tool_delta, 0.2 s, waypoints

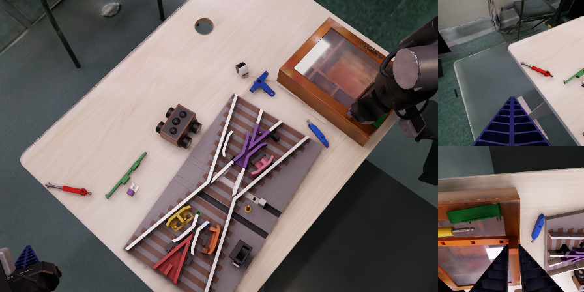R 292 940 415, -16 98 10, -68 -4 -73, 17. L -365 909 113, -27 57 77, 94 0 33, 2. Camera 1024, 0 94 34, 100 0 0

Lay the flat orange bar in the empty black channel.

R500500500500500500483 L500500499500500500499
